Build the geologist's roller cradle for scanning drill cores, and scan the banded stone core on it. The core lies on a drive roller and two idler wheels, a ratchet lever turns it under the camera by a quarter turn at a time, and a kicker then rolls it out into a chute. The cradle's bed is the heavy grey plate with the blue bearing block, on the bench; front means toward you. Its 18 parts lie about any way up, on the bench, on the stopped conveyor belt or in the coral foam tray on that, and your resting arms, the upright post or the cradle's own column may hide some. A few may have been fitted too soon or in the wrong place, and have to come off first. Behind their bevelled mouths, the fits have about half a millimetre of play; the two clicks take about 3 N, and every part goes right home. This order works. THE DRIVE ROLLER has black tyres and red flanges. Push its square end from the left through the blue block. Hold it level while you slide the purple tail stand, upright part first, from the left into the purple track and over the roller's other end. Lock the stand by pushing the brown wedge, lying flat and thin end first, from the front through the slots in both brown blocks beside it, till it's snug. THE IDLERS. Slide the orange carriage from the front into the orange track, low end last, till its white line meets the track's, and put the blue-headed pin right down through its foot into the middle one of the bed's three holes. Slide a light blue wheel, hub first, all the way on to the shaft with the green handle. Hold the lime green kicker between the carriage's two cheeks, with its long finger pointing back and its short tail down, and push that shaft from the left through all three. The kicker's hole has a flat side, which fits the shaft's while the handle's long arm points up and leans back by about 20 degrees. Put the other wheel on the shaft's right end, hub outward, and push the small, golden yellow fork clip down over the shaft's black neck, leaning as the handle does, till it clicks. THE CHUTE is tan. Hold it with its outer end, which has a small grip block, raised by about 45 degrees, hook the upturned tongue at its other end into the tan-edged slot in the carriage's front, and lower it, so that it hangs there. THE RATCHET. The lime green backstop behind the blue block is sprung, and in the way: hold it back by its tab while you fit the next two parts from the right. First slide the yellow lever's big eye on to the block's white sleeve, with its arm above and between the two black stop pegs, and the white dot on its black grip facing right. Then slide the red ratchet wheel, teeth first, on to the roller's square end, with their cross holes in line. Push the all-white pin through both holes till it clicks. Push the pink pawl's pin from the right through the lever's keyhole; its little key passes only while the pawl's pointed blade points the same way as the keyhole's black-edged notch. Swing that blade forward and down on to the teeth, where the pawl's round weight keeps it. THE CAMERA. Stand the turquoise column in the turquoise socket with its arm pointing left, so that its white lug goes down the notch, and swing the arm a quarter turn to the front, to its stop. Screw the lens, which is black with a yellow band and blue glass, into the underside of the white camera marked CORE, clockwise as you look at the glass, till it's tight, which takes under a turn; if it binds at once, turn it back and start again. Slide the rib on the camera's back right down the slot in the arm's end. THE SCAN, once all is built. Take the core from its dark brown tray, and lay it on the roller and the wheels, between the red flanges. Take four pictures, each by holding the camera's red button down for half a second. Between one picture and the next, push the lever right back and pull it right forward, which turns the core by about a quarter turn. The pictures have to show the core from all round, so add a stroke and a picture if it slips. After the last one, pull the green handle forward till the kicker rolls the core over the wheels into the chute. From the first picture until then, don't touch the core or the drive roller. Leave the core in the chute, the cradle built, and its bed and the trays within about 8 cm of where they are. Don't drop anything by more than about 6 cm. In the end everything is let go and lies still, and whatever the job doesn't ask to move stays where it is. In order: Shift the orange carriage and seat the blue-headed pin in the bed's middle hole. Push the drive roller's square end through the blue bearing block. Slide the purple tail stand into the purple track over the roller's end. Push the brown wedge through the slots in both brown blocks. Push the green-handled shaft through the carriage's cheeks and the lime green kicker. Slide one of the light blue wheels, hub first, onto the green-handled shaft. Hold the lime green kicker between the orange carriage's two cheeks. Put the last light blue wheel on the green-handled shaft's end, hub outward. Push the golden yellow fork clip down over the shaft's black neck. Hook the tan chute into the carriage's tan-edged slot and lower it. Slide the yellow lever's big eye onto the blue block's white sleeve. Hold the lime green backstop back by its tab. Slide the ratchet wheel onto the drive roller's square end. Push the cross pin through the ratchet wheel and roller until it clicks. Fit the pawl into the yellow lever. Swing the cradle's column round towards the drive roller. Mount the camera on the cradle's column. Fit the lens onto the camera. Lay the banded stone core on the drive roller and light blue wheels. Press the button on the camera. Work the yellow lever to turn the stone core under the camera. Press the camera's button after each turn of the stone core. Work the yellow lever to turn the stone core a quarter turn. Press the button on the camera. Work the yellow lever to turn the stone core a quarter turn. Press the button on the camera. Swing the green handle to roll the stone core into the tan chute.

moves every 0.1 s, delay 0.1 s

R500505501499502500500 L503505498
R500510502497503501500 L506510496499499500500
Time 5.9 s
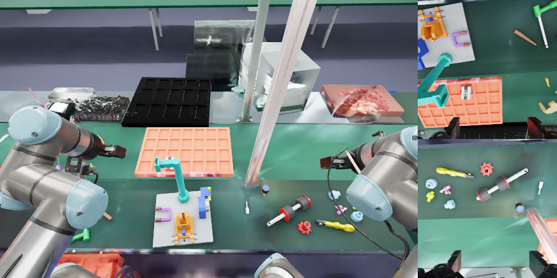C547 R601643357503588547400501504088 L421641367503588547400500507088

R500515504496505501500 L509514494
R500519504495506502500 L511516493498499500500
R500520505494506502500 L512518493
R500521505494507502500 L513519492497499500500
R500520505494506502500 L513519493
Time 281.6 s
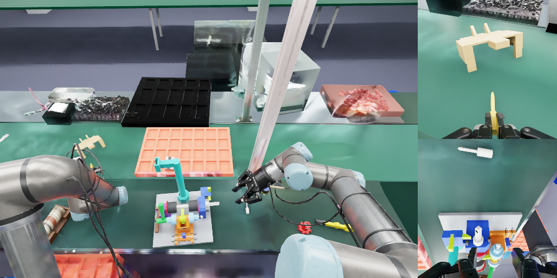C547 R526703362431570483517492402050 L347738419474570567593500536009

L504478497499502502492
L504479498499503502492
L507481495499505503492
L510483493498507505492
L514484490497508506492
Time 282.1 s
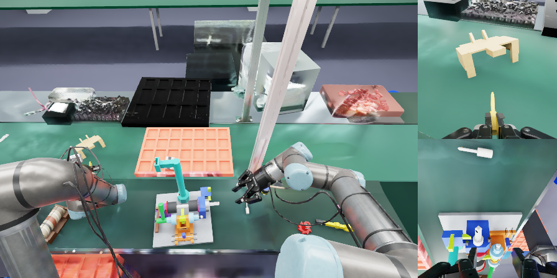C547 R526703362431570483517492402050 L349732418474570567595504532009

L516485489496509507492
L517486488496510507492
L517486487496510508492
L517486487496511508492
L517487487496511508492
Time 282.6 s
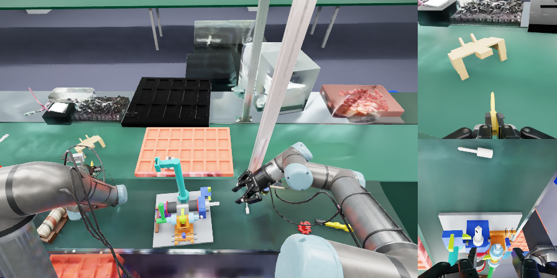C547 R526703362431570483517492402050 L354728414476571566597512522009

L518487487496511508492
L517487487496511508492
L517487487496511508492
L517487487496511508492
L518487487496511508492
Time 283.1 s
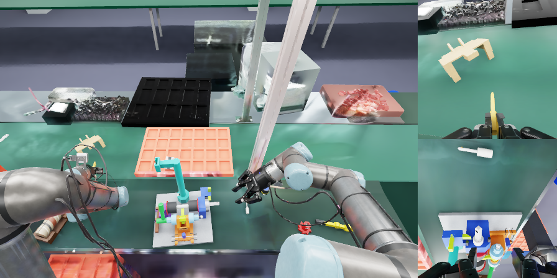C547 R526703362431570483517492402050 L359724411478572565597521510009

L518487487496511508492
L517488487496510507492
L517488487496511507492
L517488487496511507492
L517487487496511508492
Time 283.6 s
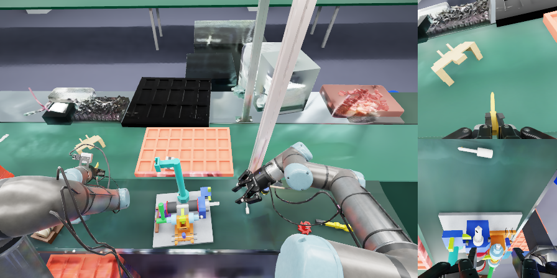C547 R526703362431570483517492402050 L364721407480574564596528498009

L518487487496511508492
L517487487496511508492
L517488487496511508492
L517488487497511507492
L518488487497511507492
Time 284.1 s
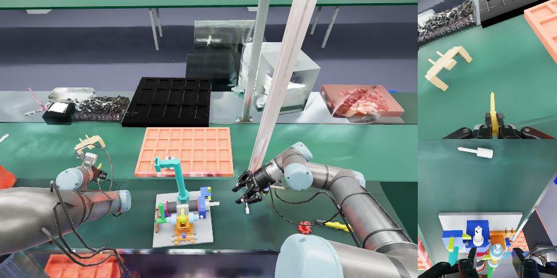C547 R526703362431570483517492402050 L369717404481575563593535487009

L518487486497511507492
L517488487497511507492
L517487487497511508492
L517488487497512508492
L517487487497512508492
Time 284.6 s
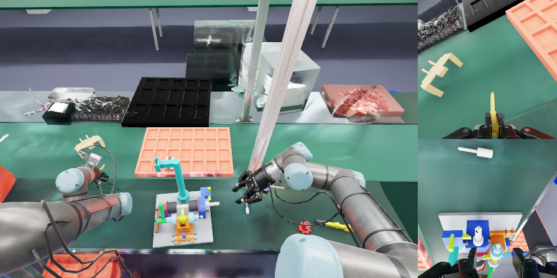C547 R526703362431570483517492402050 L374714400483576563588541475009

L518487486496512508492
L517488487496511507492
L517488487497511507492
L517488487497511507492
L517488486497512507492
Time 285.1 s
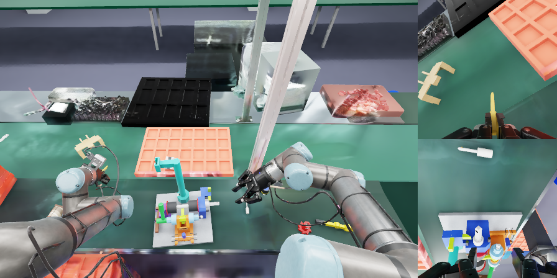C547 R526703362431570483517492402050 L379710396484577562581546464009

L517488486497512507492
L517488487497511507492
L517488487497511507492
L518488487497512507492
L518488487497512508492
